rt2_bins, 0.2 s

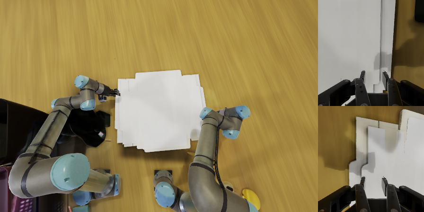R 467 -565 75, -3 34 -94, -9 94 34, 39. L 644 137 89, 3 -34 -94, -9 93 -34, 40. Camera 366 -198 1035, 20 0 -98, 1 -100 1

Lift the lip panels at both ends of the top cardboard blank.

0 129 125 115 128 128 128 140 131 126 115 128 128 128 138
